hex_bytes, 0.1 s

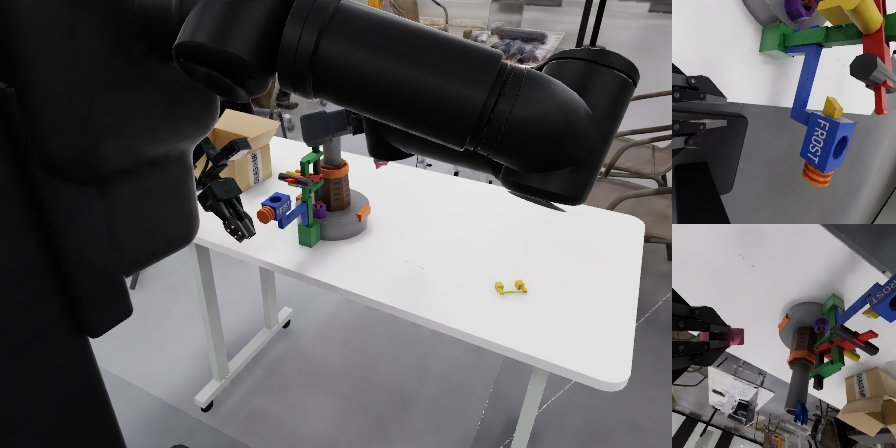R 83 375 867, 11 71 70, -15 -68 72, 10. L -199 573 902, 55 67 -49, -45 -26 -85, 20. Camera 631, 0 52 85, 100 1 0

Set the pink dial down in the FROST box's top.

89D8217D98437F972AFFF800800800800800800D1F
